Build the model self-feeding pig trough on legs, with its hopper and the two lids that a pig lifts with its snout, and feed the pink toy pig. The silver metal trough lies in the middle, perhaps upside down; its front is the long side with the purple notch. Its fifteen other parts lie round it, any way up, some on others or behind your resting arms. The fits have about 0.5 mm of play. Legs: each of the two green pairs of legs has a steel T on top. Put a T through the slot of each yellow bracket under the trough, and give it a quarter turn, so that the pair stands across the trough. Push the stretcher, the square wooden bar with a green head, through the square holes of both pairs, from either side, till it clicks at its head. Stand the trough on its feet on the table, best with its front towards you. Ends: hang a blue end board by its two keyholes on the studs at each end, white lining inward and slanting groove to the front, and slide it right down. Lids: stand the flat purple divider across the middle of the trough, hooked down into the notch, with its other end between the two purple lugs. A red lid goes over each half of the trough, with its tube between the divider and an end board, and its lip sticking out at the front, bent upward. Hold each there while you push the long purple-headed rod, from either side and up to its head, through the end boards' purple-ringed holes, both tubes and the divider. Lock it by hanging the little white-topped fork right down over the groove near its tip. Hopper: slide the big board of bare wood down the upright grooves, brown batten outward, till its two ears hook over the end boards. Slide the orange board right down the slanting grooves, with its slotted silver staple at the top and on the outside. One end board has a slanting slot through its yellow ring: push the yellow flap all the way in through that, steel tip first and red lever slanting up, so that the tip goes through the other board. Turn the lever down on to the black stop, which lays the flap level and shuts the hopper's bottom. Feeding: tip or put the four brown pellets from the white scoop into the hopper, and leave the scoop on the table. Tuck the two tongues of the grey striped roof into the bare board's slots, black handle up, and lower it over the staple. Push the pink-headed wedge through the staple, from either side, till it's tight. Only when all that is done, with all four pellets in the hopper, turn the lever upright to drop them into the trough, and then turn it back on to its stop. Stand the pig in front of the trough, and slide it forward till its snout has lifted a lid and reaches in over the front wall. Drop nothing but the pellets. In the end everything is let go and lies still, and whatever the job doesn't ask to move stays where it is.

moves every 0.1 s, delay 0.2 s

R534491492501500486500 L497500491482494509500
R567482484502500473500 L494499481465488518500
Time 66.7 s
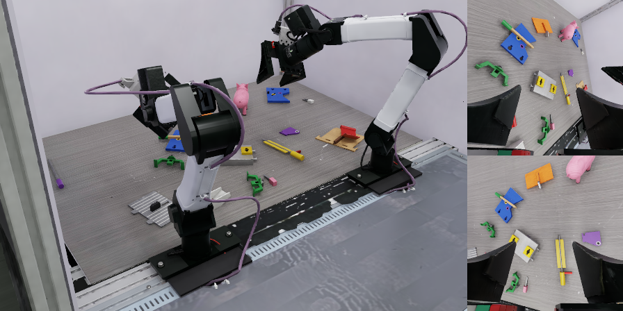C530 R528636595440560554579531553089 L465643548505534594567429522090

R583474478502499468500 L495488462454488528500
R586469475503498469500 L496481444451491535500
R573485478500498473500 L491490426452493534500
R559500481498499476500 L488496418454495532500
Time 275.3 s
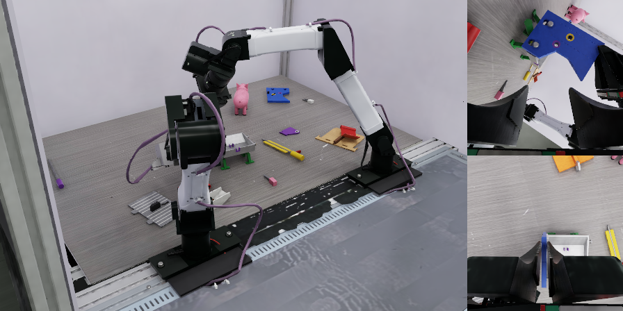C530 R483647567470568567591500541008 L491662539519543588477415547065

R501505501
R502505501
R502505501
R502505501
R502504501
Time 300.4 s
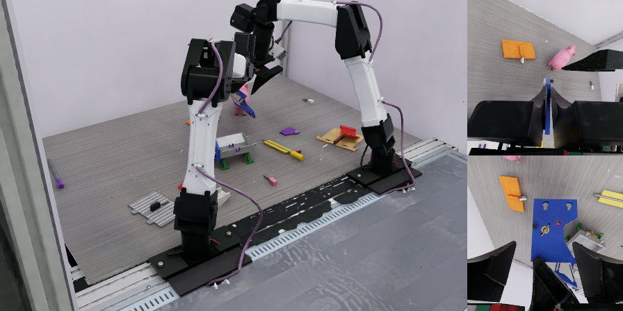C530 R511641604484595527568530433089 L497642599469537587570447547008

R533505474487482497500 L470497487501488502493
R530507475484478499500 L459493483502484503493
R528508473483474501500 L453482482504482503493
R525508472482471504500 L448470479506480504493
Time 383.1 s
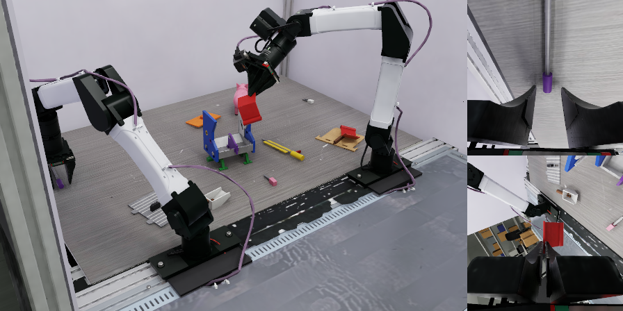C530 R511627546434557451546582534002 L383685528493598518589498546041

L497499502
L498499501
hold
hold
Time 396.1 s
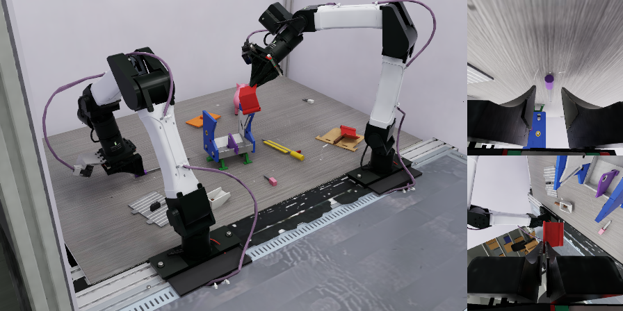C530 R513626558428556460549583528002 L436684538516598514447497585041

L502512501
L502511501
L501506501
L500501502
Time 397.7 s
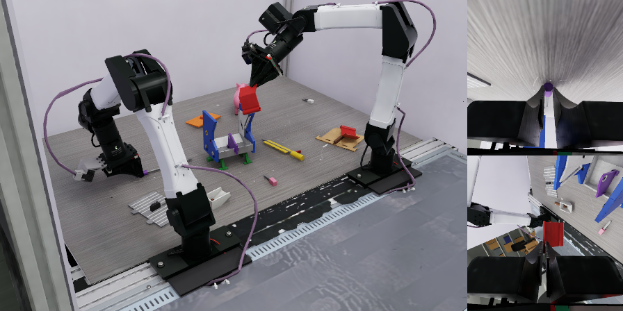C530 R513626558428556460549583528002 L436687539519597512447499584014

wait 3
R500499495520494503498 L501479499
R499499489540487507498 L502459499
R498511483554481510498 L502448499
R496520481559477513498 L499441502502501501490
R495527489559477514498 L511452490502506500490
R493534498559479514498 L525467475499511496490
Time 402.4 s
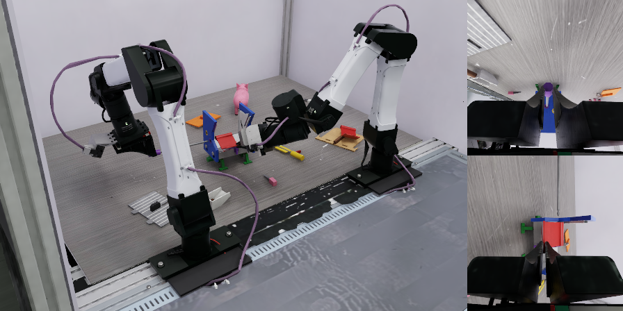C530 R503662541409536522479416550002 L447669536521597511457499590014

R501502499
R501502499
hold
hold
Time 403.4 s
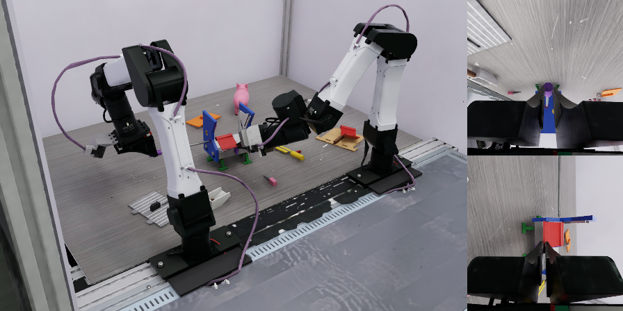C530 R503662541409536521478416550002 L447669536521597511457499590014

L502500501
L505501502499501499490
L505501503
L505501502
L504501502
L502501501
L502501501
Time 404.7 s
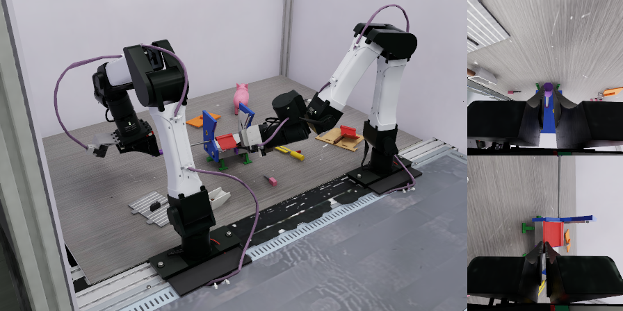C530 R503662541409536521478416550002 L449669537521597511457499590014

R499500500499499501498
R498499500
R499501502
R499502504
R499502504
R499502503
hold
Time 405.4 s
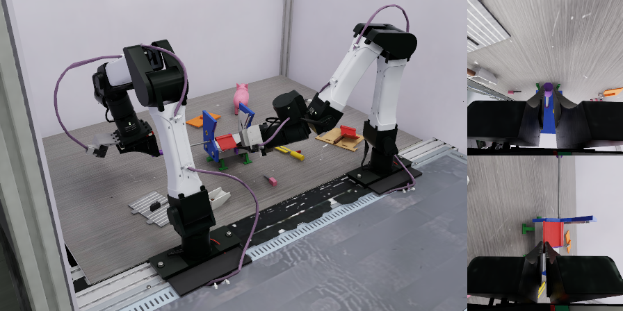C530 R503663541409536520478416550002 L449669537522597511457500590014

R499499501
R499499502
R499499502
hold
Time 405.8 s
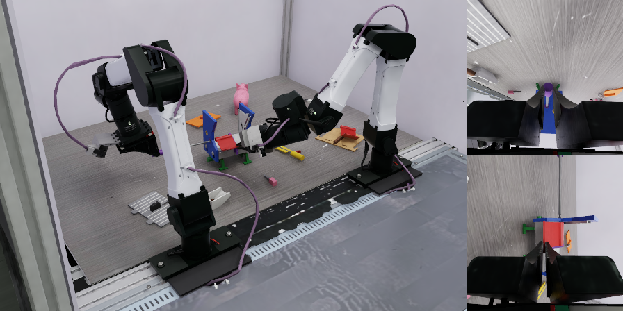C530 R503663541409536520478416550002 L449669537522597511457500590014

hold
R498500501500500501498
R496501502500499502498
R495502504
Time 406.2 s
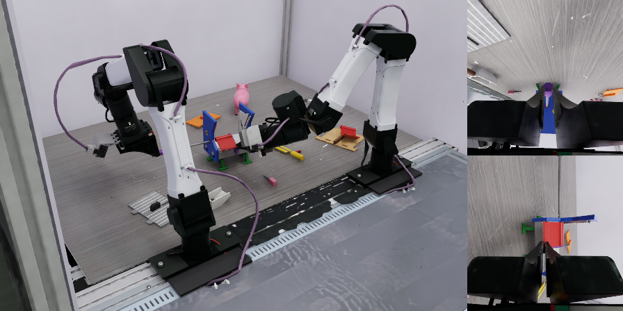C530 R503663542409536520478416550002 L449669537522597511457500590014

R496504505
R497504506
R498504506500500500498
R498505505
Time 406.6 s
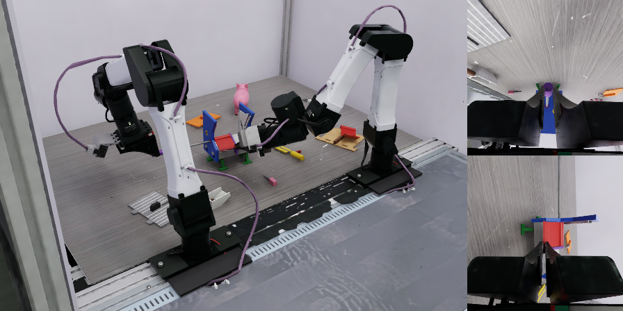C530 R502664543408535520479416550002 L449669537522597511457500590014

R499503503
hold
hold
hold
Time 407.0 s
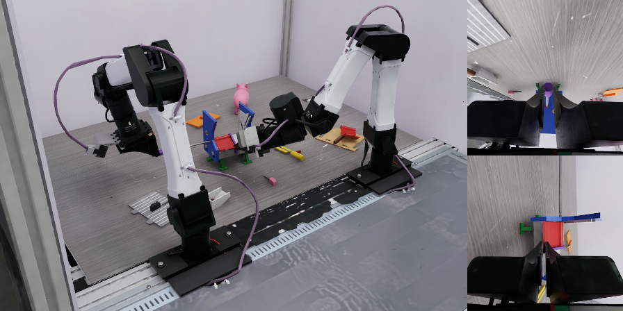C530 R502666545409535520479416550002 L449669537522597511457500590014

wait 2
L502500501
L505501502501499501490
L507502502
L509502503
L509502503
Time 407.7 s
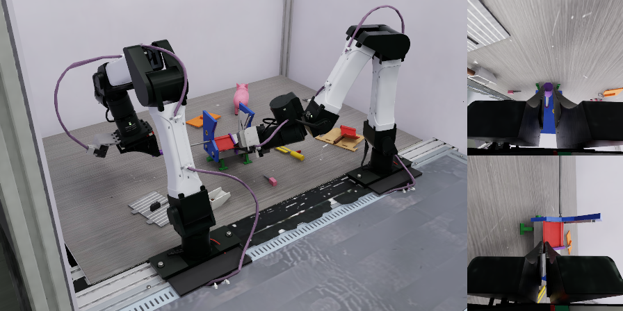C530 R502665545408535520479416550002 L450669537522597511457500590014

L508501502
L507501502
L508501502
L509501503
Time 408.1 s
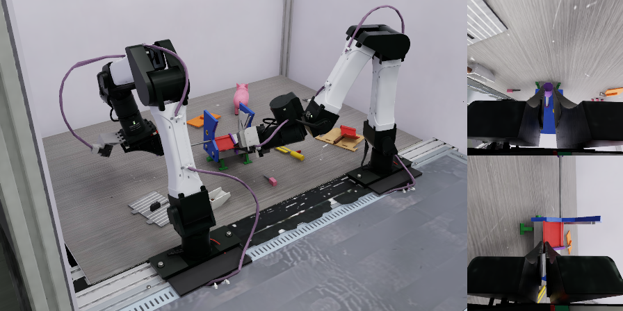C530 R502665545408535520479416550002 L452670538523597510457501590014

L511501504
L509500503502499502490
L507500501502499503490
L507499501502499503490
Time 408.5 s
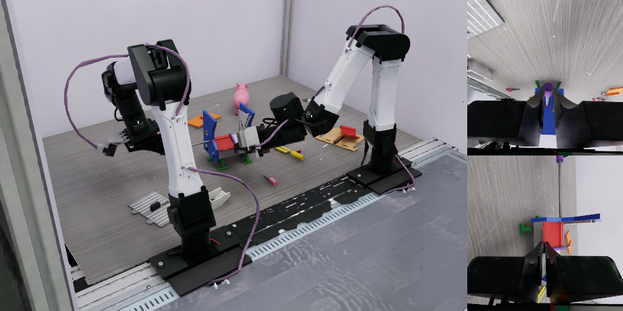C530 R502665545408535520479416550002 L455670540523597510457501590014

L508499503502499503490
L509499504502500503490
L510499504502500502490
L510499505
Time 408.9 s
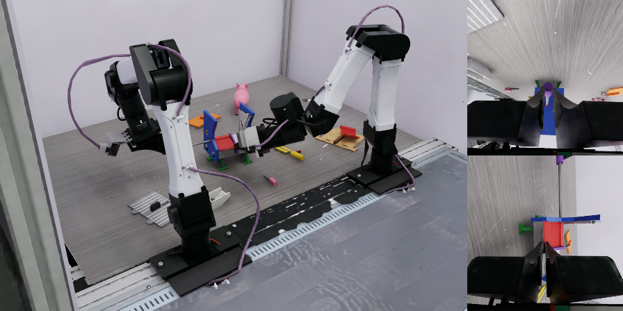C530 R502665545409535520479416550002 L456670540523597510456501590014

L511498506
L510498505
L500500500500500500490
hold
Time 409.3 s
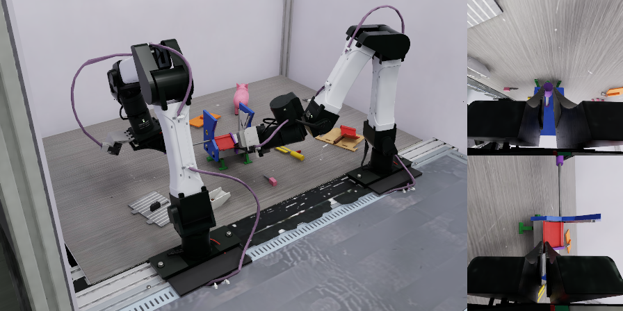C530 R502665545409535521479416549002 L457669541522597509455501589014

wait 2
L502499502500500501490
R499500498 L504498504500501502490
L506498505
L509497507
L509497507501501502490
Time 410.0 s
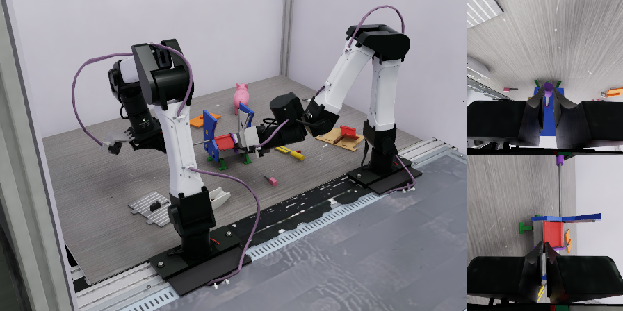C530 R502665545408535520479416550002 L457669541521597509456501590014

L505498505
L502498503
L500498502
L500498502
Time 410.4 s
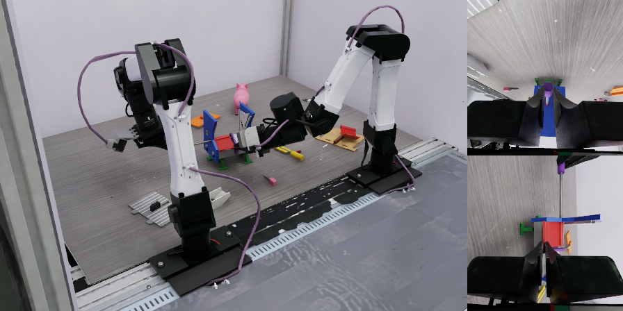C530 R502665545408535519479416550002 L460669542520598509457501590014

L500498502
L499498502
L499498502
L499499502
L499499502
L499498502
L498498502
L498499501
L498499501
L498499501
L498499501
L498499501
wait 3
R500500501501501500532
R500500501501501500532
R500500501501501500527
R500498502
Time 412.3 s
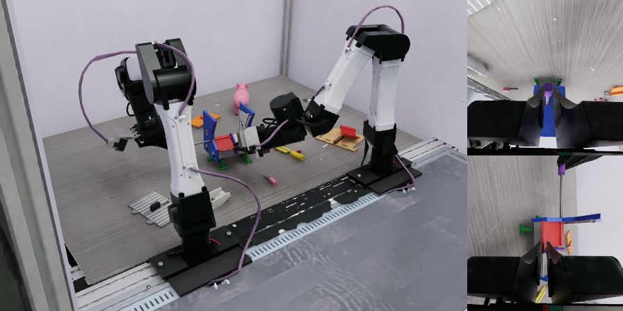C530 R502666545409535520478416550032 L460669543519598509457500590014

R500498502
R500498501
hold
R505499497500500499500
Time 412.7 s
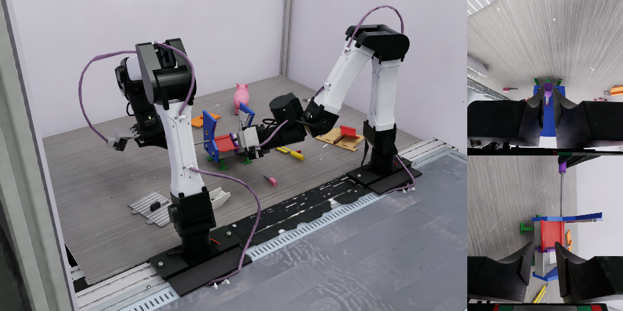C530 R502666545409535521479416550033 L460669543519598509457500590014

R510500495499500498500
R518499495
R524497494499500497500
R530490493499499499500
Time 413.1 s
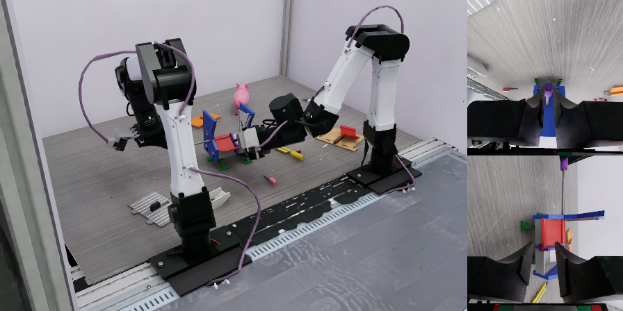C530 R503666545410537522478416550033 L460669543519598509457500590014

R535487492
R514462478496493509500
R491437464492487519500
R483428458488485523500
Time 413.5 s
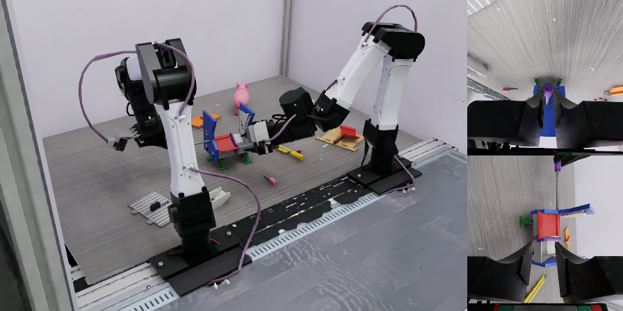C530 R509658542408533519480416551033 L460669543519598509457500590014

R481422453486483525500
R490414453484482526500
R497410455483482526500
R507413467481487521500
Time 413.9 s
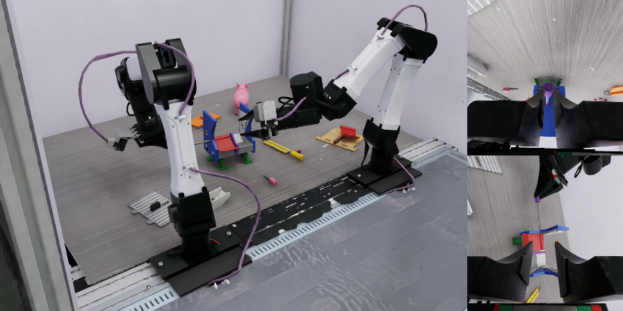C530 R504639532401516506491418557033 L460669543519598509457500590014

R513419478479491517500
R522445518475508507495
R529472555472522498495
R534522575476532485495
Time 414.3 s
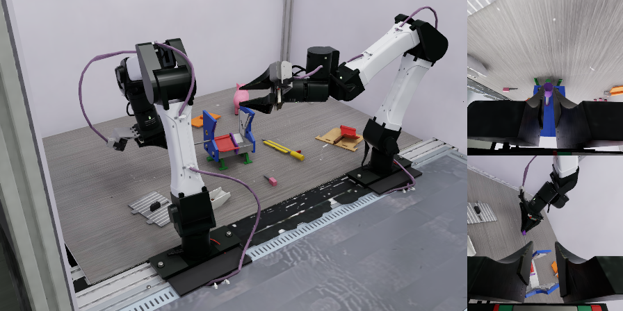C530 R507612526400493499504430572032 L460669543519598509457500590014

R538561583482537476500
R542581575487537471500
R546586568489535470500
R555581564492536471500
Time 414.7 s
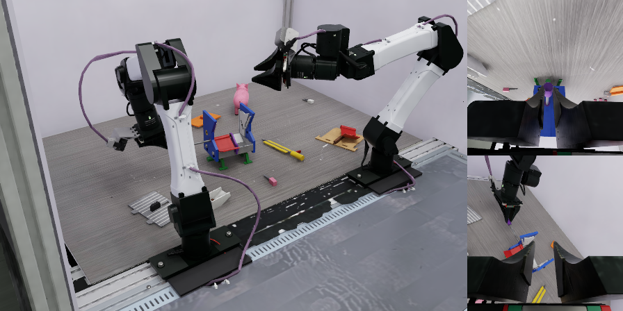C530 R516615548405507531523446581028 L460669543519598509457500590014

R562573562494536473500
R570566556497536474500
R576563553499536474500
R582560547501535472495
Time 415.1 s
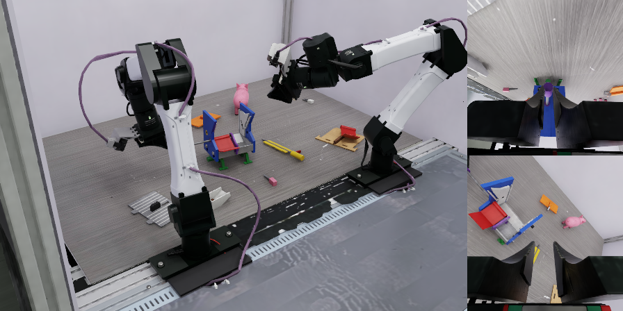C530 R530633567426531559537445575028 L460669543519598509457500590014

R586557543502535470495
R587549536504533470500
R588543530504530470500
R586536522504526470500
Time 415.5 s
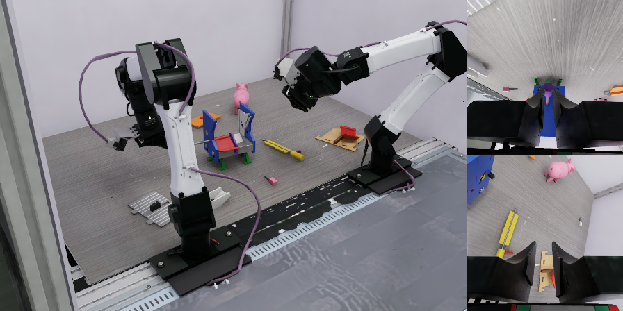C530 R550647580458545579546436562023 L460669543519598509457500590014

R584529517504524471500
R575525510503520473500
R569522505502517473500
R559522499498513476500
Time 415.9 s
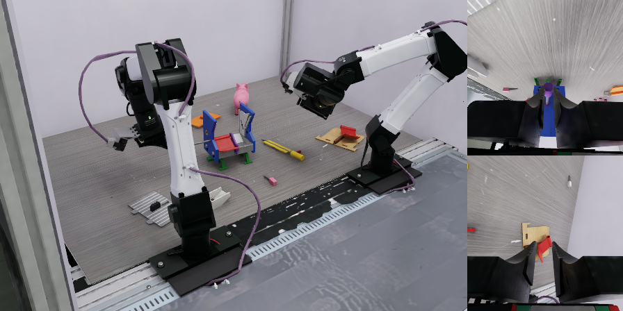C530 R570656586489551585543425550023 L460669543519598509457500590014

R552522495495510478500
R542524489492506480500
R534527483488502481500
R519530481486497485500
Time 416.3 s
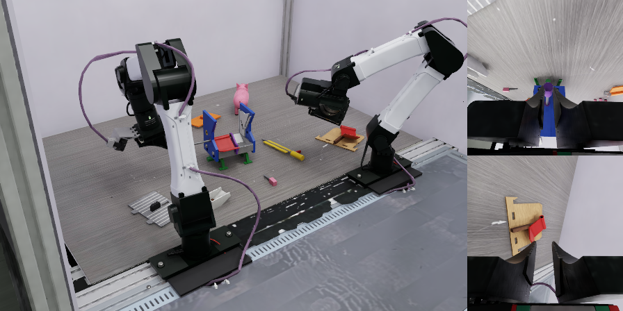C530 R581662586506554584536420548023 L460669543519598509457500590014

R507531481485493488500
R509528493489495491500
R515526504492499492500
R517520507495501493500
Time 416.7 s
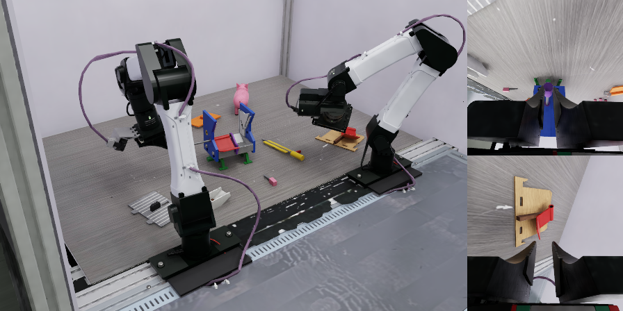C530 R582668582509562578528423557023 L460669543519598509457500590014

R514513504496500494500
R506508499497497495500
R506507497497497496500
R509507496497498495500
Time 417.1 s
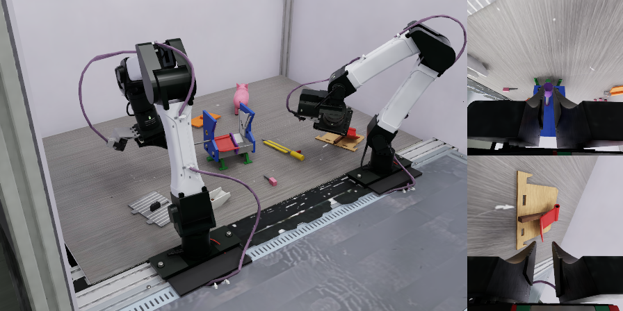C530 R584671585513563577528424558023 L460669543519598509457500590014

R510507496497498495500
R509506496497498495500
R507504497498499497500
R503502499
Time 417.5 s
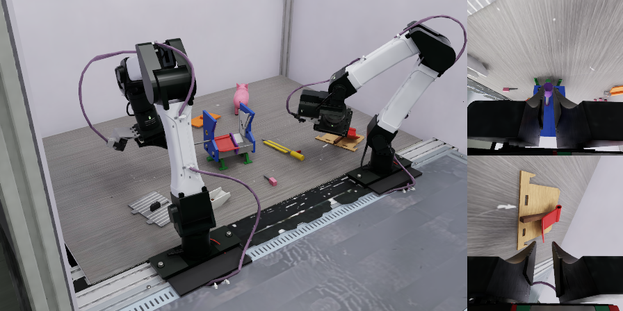C530 R586673584513564576525424560023 L460669543519598509457500590014

R502501499
hold
hold
hold
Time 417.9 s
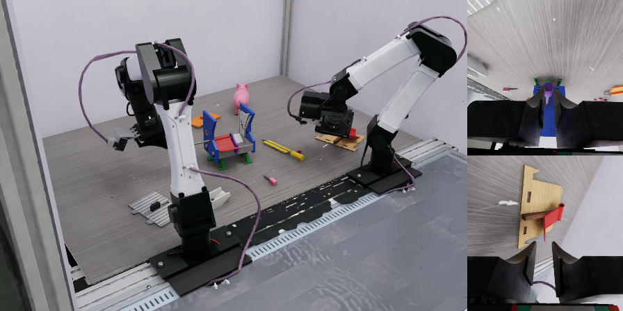C530 R586673584513565575524424561023 L460669543519598509457500590014

R497505507500498500500
R494509512499497501500
R493510512499497502500
R493509513500498503500
R493508512500498502500
R496508512
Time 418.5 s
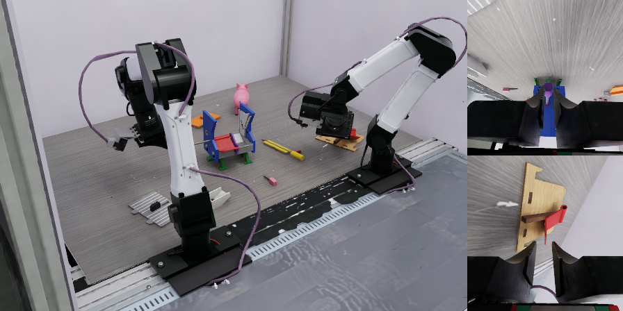C530 R587676586513566574522425562023 L460669543519598509457500590014

R496506510
R497505509501500501500
R499505509
R501504510501501501500
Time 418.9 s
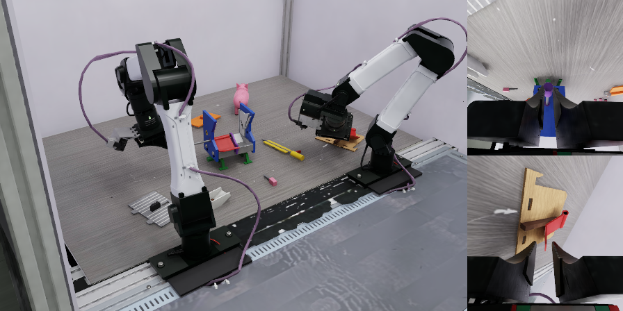C530 R587678588513566574521425563023 L460669543519598509457500590014

R502504510501502501500
R499502508
R496501506
R496501504
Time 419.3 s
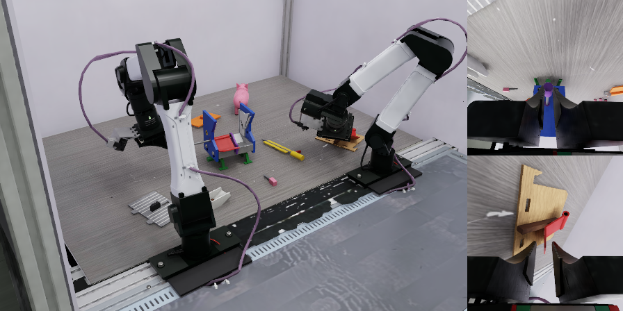C530 R589679590515565574521425562023 L460669543519598509457500590014

R496501503
R497501503
R497501503
R498500503
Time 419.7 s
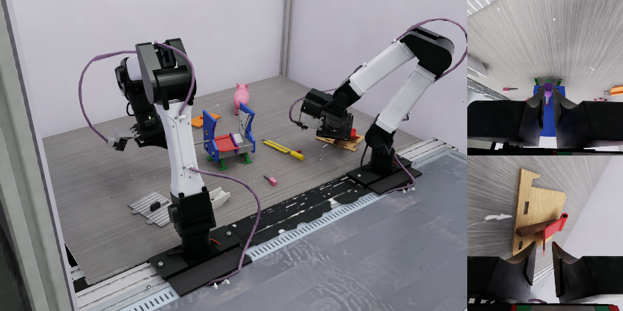C530 R588680591514565574521425562023 L460669543519598509457500590014

R498500502
hold
hold
hold
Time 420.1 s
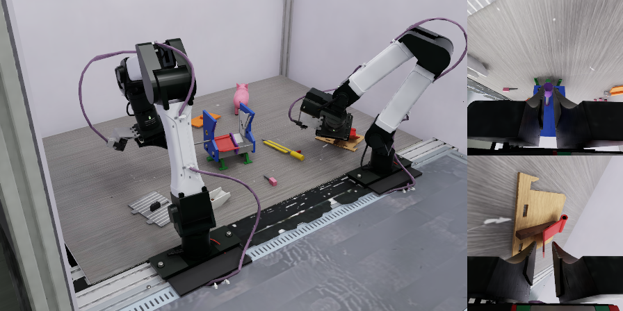C530 R588680591514565575522425562023 L460669543519598509457500590014

hold
hold
R500500500500500500476
R500500500500500500476
R500500500500500500486
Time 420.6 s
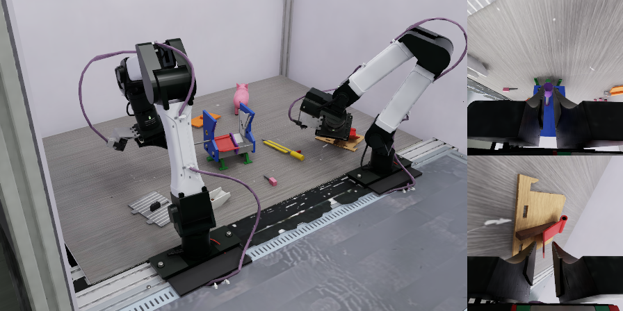C530 R588680591514565575522425562014 L460669543519598509457500590014

hold
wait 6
R501483499
R502466498499501500498
R502456498
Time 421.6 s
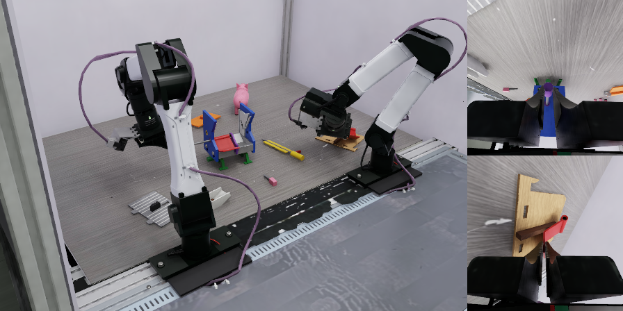C530 R588680591514565575522425562002 L460669543519598509457500590014

R501452499500502501498
R493465492497499498498
R484476486495495495498
R470477481494492496498
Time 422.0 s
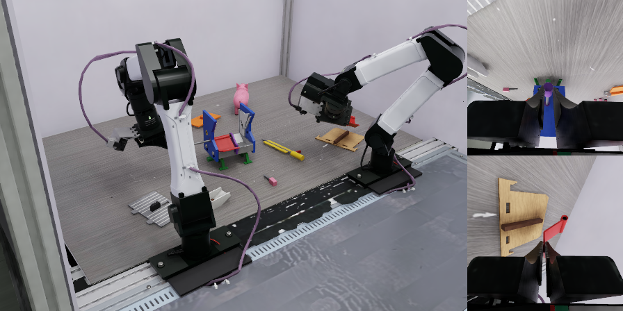C530 R586667592512565575526425560002 L460669543519598509457500590014

R461475477495490497498
R457470473495491499498
R455467470496491500498
R457468467497491499498
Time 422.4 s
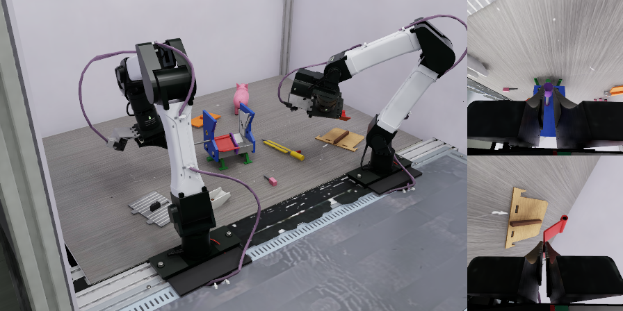C530 R573660587505568573515427567002 L460669543519598509457500590014

R461472466498492497498
R467475464498493496498
R470475464499493496498
R467473459501492495498
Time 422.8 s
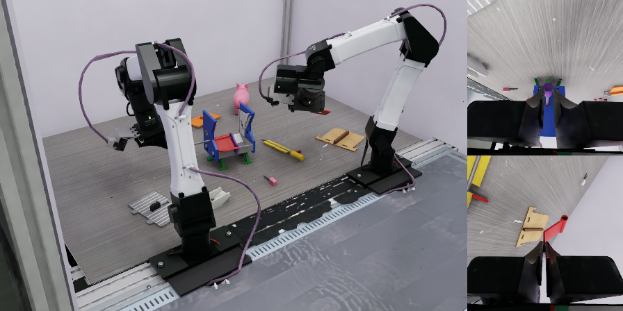C530 R557652577496570572506428570002 L460669543519598509457500590014

R463471456503491495498
R458475450504490494498
R458479448505490495498
R466486454506492495498
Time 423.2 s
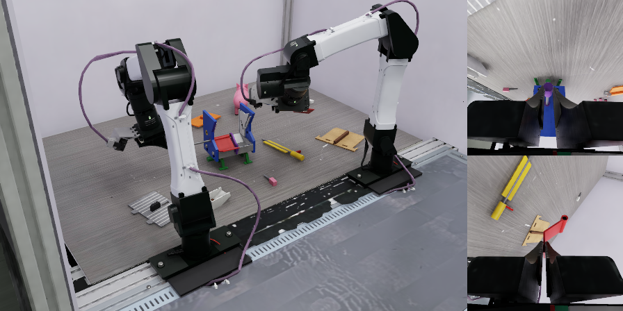C530 R541646563489570571495429570002 L460669543519598509457500590014

R472490461506493495498
R477493471507495495498
R477495475507495495498
R475498479508494495498
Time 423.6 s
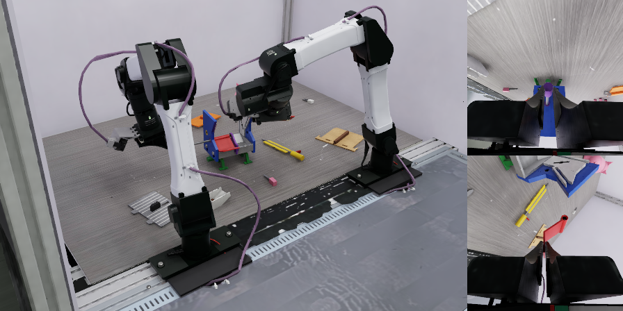C530 R528646548485569571486428568002 L460669543519598509457500590014

R474501481508493494498
R471507491509495493498
R468511501509497493498
R468515507508498494498
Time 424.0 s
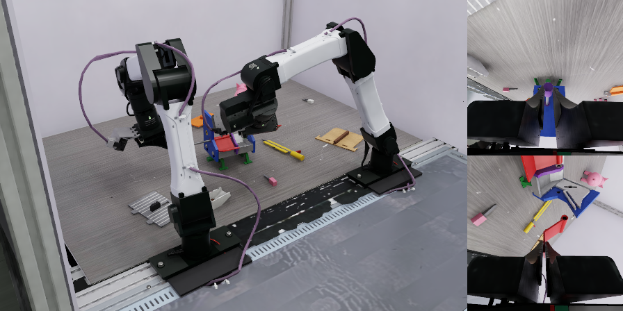C530 R518651540485569571480427566002 L460669543519598509457500590014

R469517509507498496498
R481514517506499495498
R491512521506499495498
R497503517506498496498
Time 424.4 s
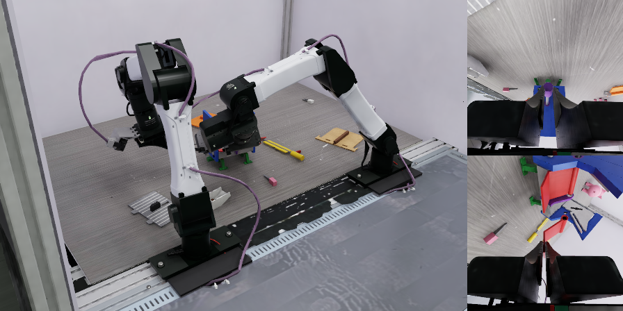C530 R509661541489567573475427563002 L460669543519598509457500590014

R500497512505498498498
R500494507505497499498
R500493505505498499498
R501492505505498499498
